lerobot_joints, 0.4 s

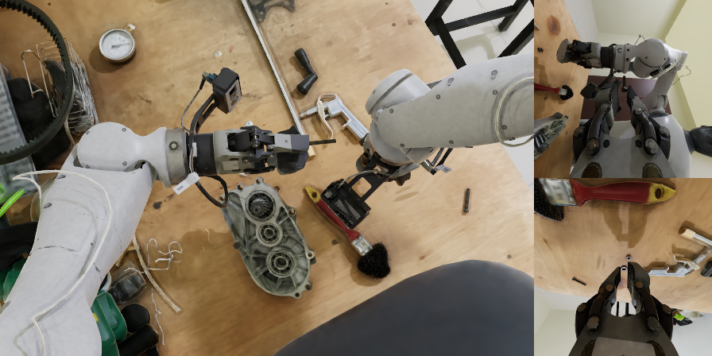R joints 22 -49 -54 -101 -38 -32 33, 361 -250 51, -1 1 -100, 96 28 0, 10. L joints 11 -89 31 -34 -109 -31 -78, 405 -125 224, -35 -94 1, 9 -3 100, 8. Camera 194 28 1017, 23 -11 -97, -44 -90 0
{"right_j1.pos": 22.3, "right_j2.pos": -49.3, "right_j3.pos": -54.4, "right_j4.pos": -101.1, "right_j5.pos": -38.4, "right_j6.pos": -32.3, "right_j7.pos": 32.9, "right_grip.pos": 9, "left_j1.pos": 11.0, "left_j2.pos": -89.4, "left_j3.pos": 31.5, "left_j4.pos": -33.7, "left_j5.pos": -108.7, "left_j6.pos": -31.2, "left_j7.pos": -78.4, "left_grip.pos": 7}

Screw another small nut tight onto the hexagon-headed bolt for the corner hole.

{"right_j1.pos": 30.1, "right_j2.pos": -37.5, "right_j3.pos": -56.1, "right_j4.pos": -106.4, "right_j5.pos": -42.3, "right_j6.pos": -36.9, "right_j7.pos": 26.3, "right_grip.pos": 0, "left_j1.pos": 11.0, "left_j2.pos": -89.4, "left_j3.pos": 31.5, "left_j4.pos": -33.7, "left_j5.pos": -108.7, "left_j6.pos": -31.2, "left_j7.pos": -78.4, "left_grip.pos": 0}
